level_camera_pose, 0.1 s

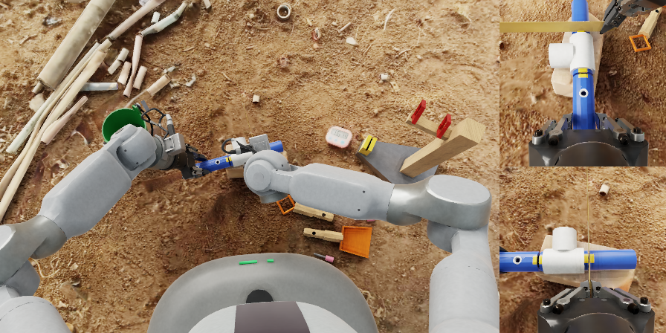R 27 1133 309, -3 94 33, 97 -5 26, 2. L -117 1160 309, 47 88 9, 25 -3 -97, 32. Camera 1255, 0 97 26, 100 0 0
R507783327497594533597495526002 L471790327547588509525497403032

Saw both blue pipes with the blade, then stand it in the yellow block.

R507784329497594534596494526000 L471790327547588509525497403000
